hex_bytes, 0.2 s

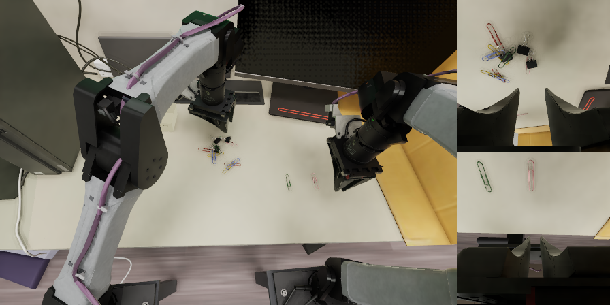R 281 445 169, 0 100 -1, 100 0 8, 15. L 12 464 350, 0 100 0, 32 0 95, 38. Camera 544, 4 87 49, 100 -5 0

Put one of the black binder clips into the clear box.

800800800800800800D148067F58458028027F5913
